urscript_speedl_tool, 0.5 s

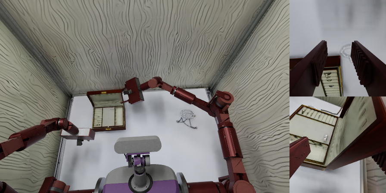R -169 963 532, -82 57 -6, -25 -25 94, 76. L -379 992 246, 1 100 0, -100 1 2, 29. Camera 1142, -1 87 49, 100 1 0

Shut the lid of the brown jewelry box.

speedl(in_tool([0.026, -0.049, 0.008, 0.00, -0.01, -0.57]), a=5) # right
rq_move(104) # right
speedl(in_tool([0.000, 0.000, 0.000, 0.00, 0.00, 0.00]), a=5) # left
rq_move(172) # left
